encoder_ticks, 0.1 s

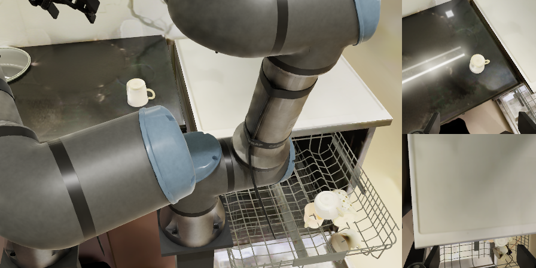R joints -85 -73 -120 -77 75 5, 378 -335 226, 3 -25 -97, 1 -97 25, 88. L joints -69 -42 -119 -88 70 41, 305 44 374, 43 -21 -88, -42 -91 1, 88. Camera -593 -97 805, 74 -11 -67, -15 -99 0
1086,1215,687,1171,2905,2103,88,1258,1568,689,1052,2843,2518,88

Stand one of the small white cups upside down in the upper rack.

887,1113,650,1309,2947,1905,88,1255,1570,687,1053,2844,2516,88
